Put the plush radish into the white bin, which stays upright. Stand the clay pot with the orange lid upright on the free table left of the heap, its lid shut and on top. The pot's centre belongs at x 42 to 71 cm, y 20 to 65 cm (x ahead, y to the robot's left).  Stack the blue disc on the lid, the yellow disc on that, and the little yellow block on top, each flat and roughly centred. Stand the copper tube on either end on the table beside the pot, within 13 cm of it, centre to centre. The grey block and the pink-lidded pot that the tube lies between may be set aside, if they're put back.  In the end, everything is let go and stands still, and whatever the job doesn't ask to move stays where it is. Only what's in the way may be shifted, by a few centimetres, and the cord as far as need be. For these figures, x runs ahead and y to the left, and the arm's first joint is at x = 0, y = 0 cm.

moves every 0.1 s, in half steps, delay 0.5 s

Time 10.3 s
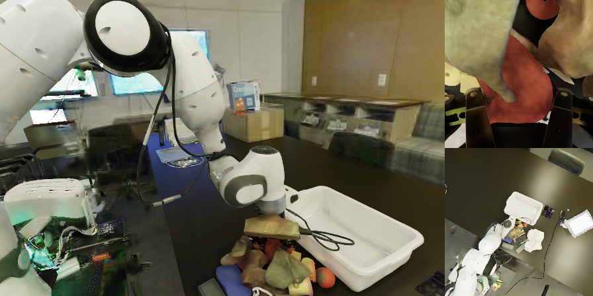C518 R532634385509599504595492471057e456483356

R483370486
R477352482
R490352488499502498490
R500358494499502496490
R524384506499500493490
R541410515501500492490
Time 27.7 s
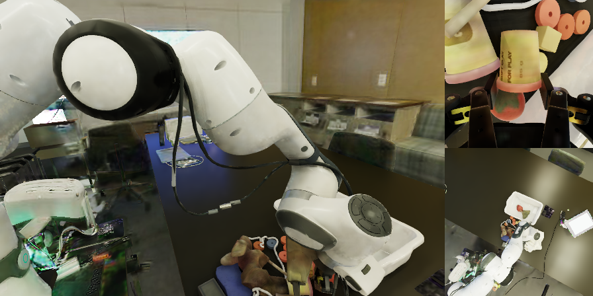C518 R555629368500586551481550416050e467493329

R400448555518468477490
R420468538513474481490
R423478539512474480490
R426476546513470476490
R441474536510476478490
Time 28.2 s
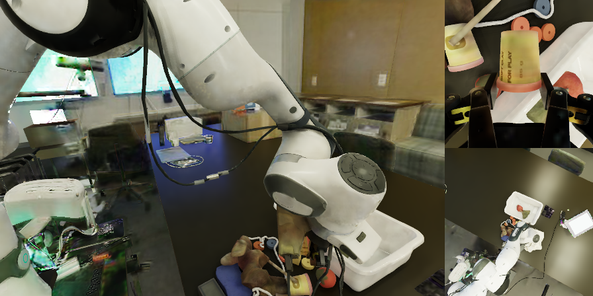C518 R549611369502585553487553416050e461478328

R437474543512474477490
R433472548514470473490
R444472536510476478490
R440474540512474477490
R436474546514470473490
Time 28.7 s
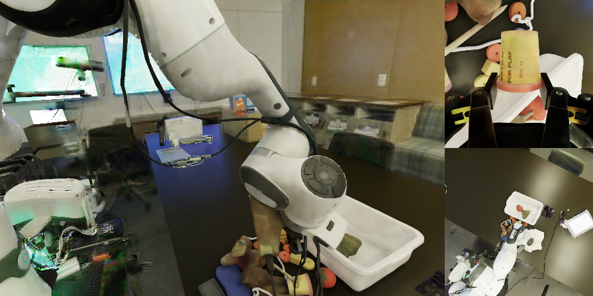C518 R537609380503578562508562422050e457472325

R446474535510476478490
R441476542511474475490
R439478549514470473490
R448480538510476478490
R444484545513474476490
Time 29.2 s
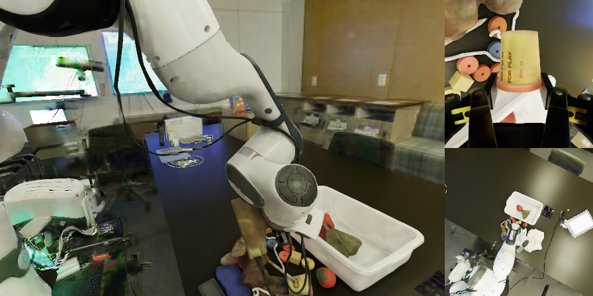C518 R529608389503572569528566430050e457471323

R440486550514470473490
R452486540512476477490
R446488545513472476490
R443486553517470473490
R452484543513476478490
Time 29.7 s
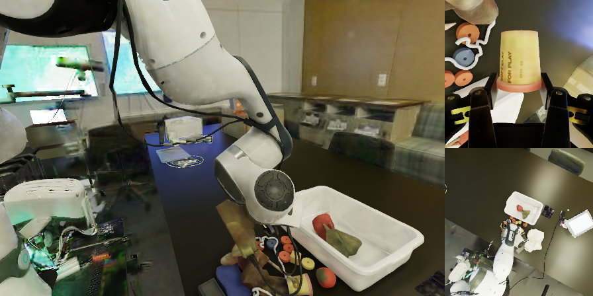C518 R520606399501566576547566442050e456471321

R447484549516474476490
R441482554519470473490
R452482543516474479490
R446482548518472477490
R443480556521470475490
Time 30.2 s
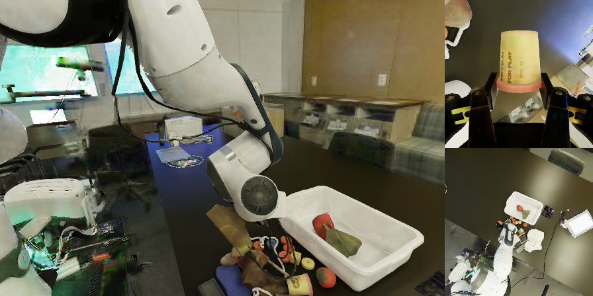C518 R510606409497559581566562457050e458473320

R452478545518474477490
R446480551519472476490
R441480557521470475490
R452480545516474479490
R446482553518472477490
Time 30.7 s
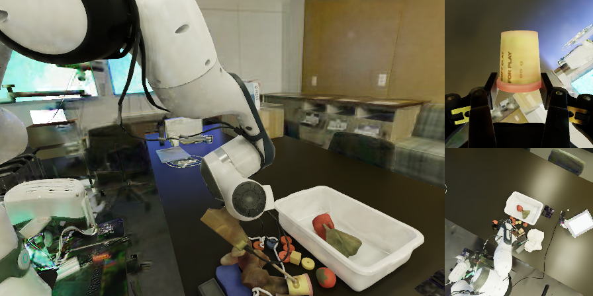C518 R503606418492554584578556472050e459475320

R441482560519468473490
R453482550518474477490
R448482556519470476490
R446482561521468472490
R460482549518472477490
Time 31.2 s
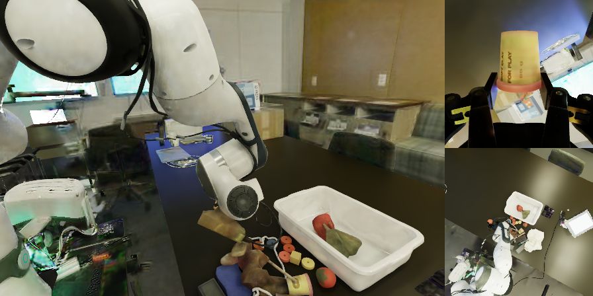C518 R493605428485547587589546491050e462479321

R457488557516470476490
R453492565518468475490
R461492556516474479490
R462502566516474479490
R465512574516474479490
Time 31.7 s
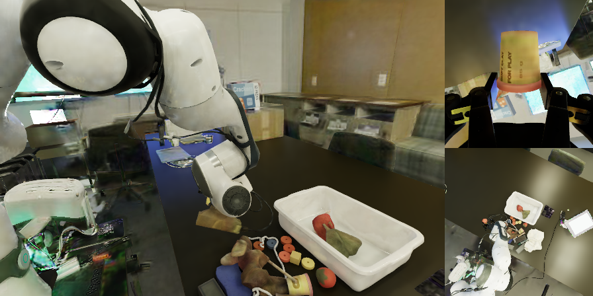C518 R484604436478541588594534508050e463482323

R469516573517476480490
R473526580516476482490
R476534583514478483490
R478540586513478481490
R487530563511484485490e513562534
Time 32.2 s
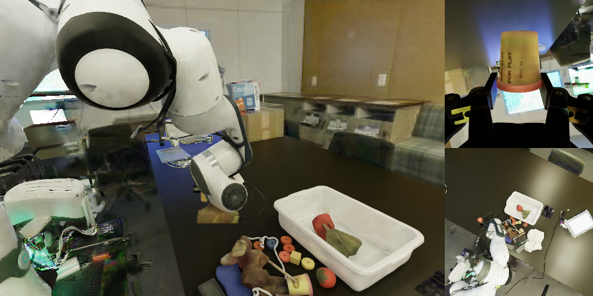C518 R477605447470538588595522523050e465487329

R488538560508484485490e510568534
R492540556508486485490
R494540558511486485490
R496528548508490488490
R497526539507490489490
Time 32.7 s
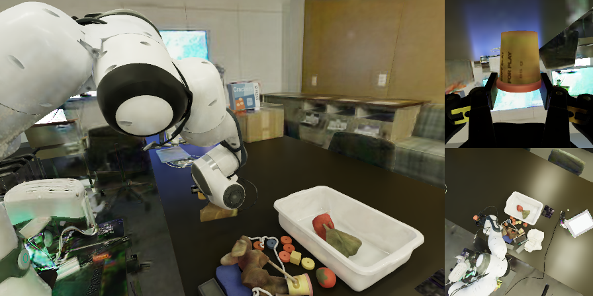C518 R471611461463534586593511535050e468497337

R500524531505492491490
R501524526505492491490e502544509
R502522522504492492490e503542503
R501514517504494492490
R503508513505496496490
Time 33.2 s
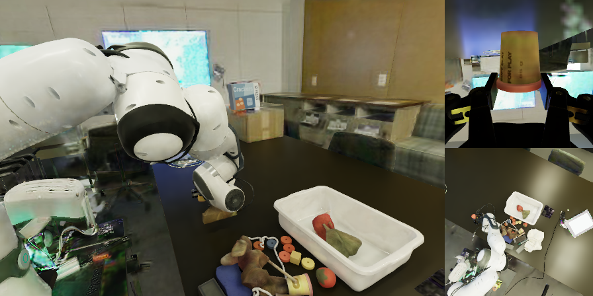C518 R468619469459533585591505541050e469508343

R503504510
R505504506
R504502505
R501502502
R499506498502496496490e504520483
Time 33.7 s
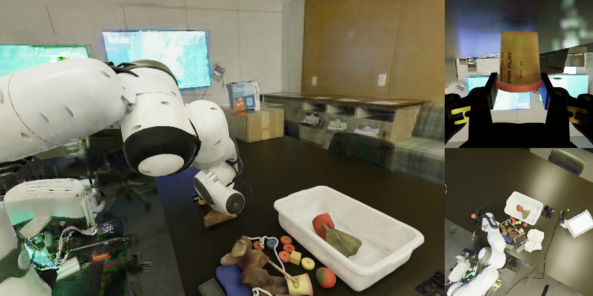C518 R467625472458533584590502544050e469515345

R497506497502496496490e504518483
R499506496
R499506496
R499506498
R499506498496496495490
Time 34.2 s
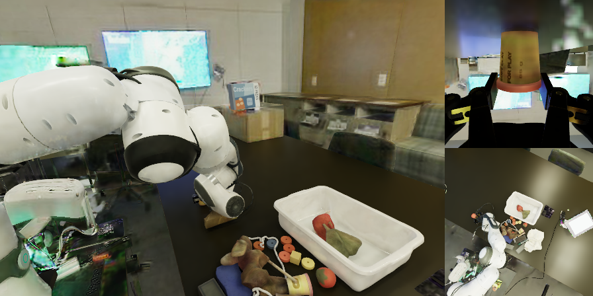C518 R467626473459532585590502543050e469518345

R499506498496496495490
R499506498
R499506498
R499506498
R499506498
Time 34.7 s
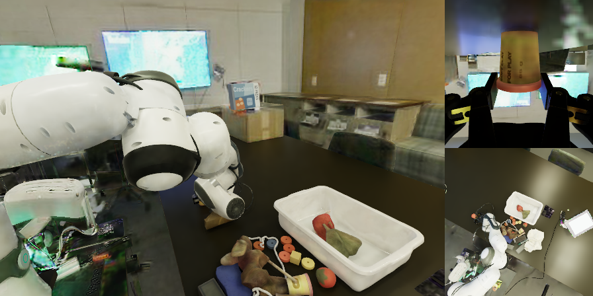C518 R467626473458531585590500544050e469520343

R500506497
R500506497
R500506497
R500506497
R500506497497500500529
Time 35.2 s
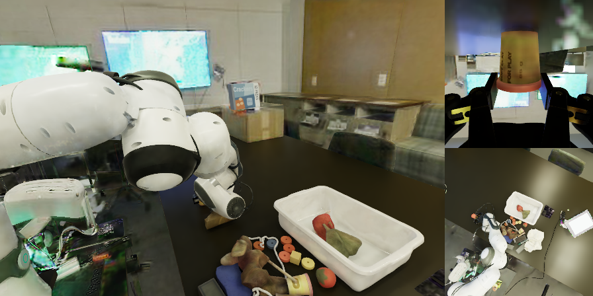C518 R467626473458532585590500544050e469520343

R500506497497500500529
R500506497497500500529
R497496500501498502521
R497490503503498503512
R497486503
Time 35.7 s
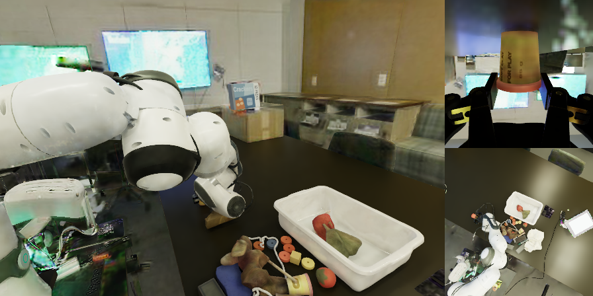C518 R467626473458532585589500545050e469520343

R498486504
R498484504
R498484504
R498484504
R498484504
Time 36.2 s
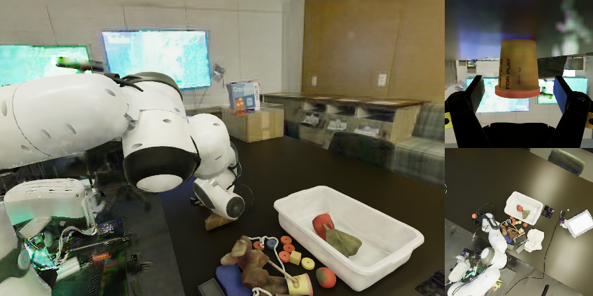C518 R467629472458535584590500544079e469520343

R498484504
R498484504
R498484504
R500486503
R500490500
R502492499
R500496497
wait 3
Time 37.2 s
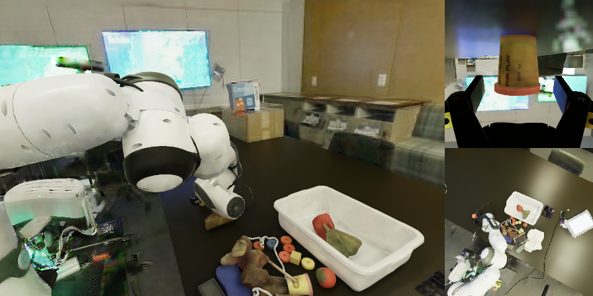C518 R467627473458533584589500545079e469520343

R498488491
R497476484
R502450475
R506426466497500500500
R514414457490504503466
R520412449481506505466e498396457
R525438445470508507469e489390478
R529464444460510508479
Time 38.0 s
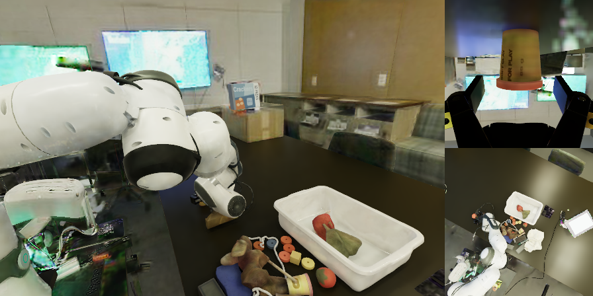C518 R468625473457533584589500545079e469517342

R531490443450510508489
R532506439444510508500
R532514439441510508500
R535514439443510506500
R535514439443510506500
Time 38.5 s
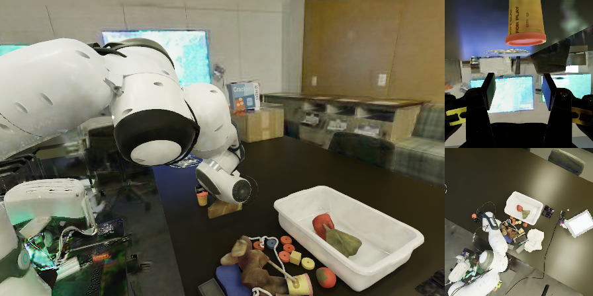C518 R474612467459539583591508541047e468504340

R535512439444510508500
R537512438445512509500
R539512441447512511500
R541514443450516508500
R543518443451520507500
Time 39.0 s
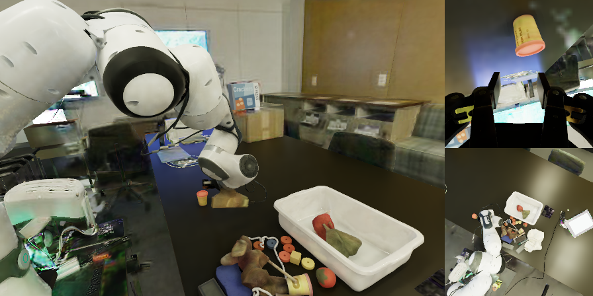C518 R481613460461558571592525530045e463491346

R543520443454524502500
R544522440458528496500
R545524439460532492500
R547524437461534488500
R548526436462536485500
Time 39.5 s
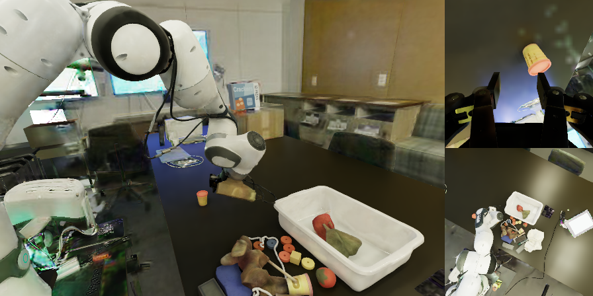C518 R489613450462577552592538512045e455481355

R546528433460536484500
R542528431460536484500
R540528430462536482500
R542528428463536481500
R542530426466536481500
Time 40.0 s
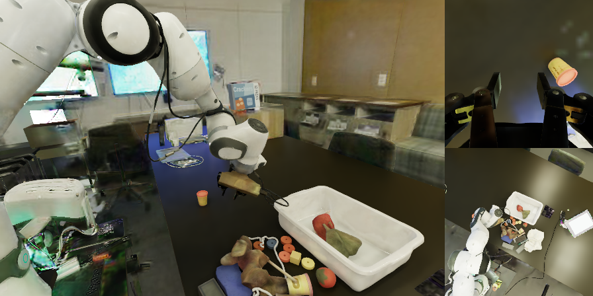C518 R500614441472589537592535484045e449477362

R544532424472538479500
R544532424478540477500
R545536423485542473500
R545538423490542472500
R545540420493542470500
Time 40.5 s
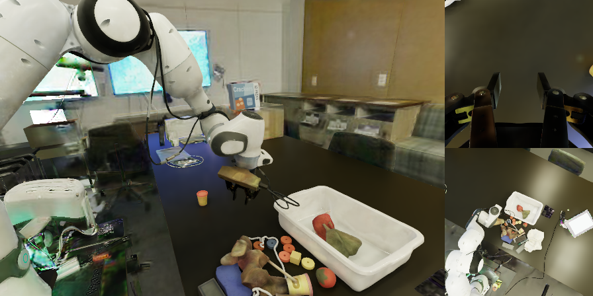C518 R510615432488597520588519457045e443476369

R545540420493542470500
R544542422494542468500
R544542424496542470500
R542550431495538473500
R538554439495532475500
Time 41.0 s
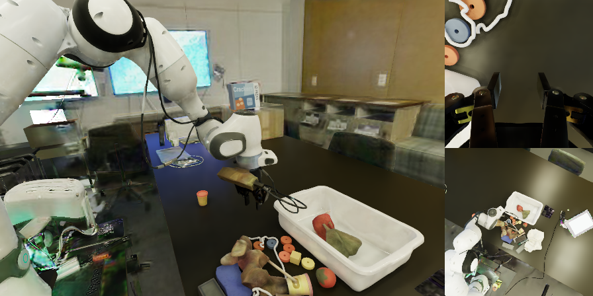C518 R521615422507599510574501433045e439476374

R532554447495524481500
R526556457496516485500e512552524
R521556466495510491500
R521556472496506493500
R521554475495504494500
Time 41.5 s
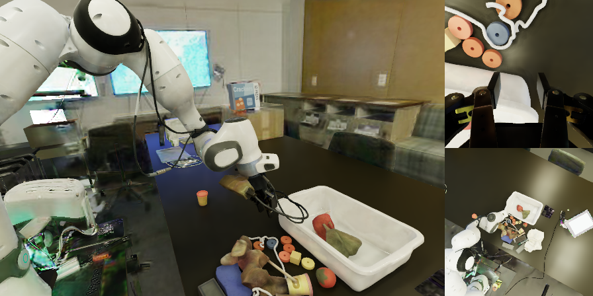C518 R532617412527596504553489416045e436479378

R518552477496502495500
R512554477496502495500
R508556475
R505554475
R504550476
